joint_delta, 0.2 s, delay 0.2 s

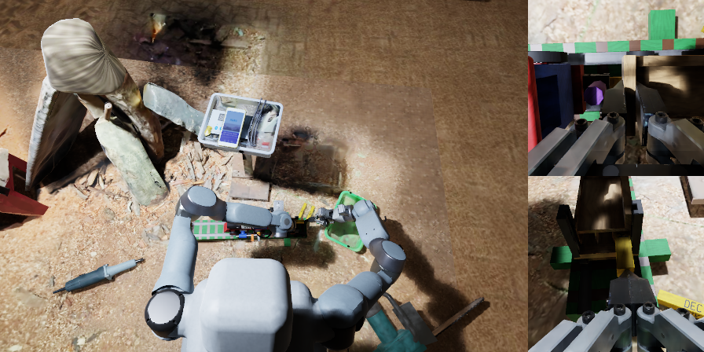R joints -23 49 -44 39 35 34 -67, 423 -227 101, -2 80 -59, 100 1 -2, 0. L joints 171 87 -89 -80 -152 -8 -57, 404 -81 122, 24 0 -97, 3 -100 0, 8. Camera 25 -30 1568, 40 1 -92, 3 -100 0

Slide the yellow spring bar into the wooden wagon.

R491501514524479482512500 L500500500500500500500492
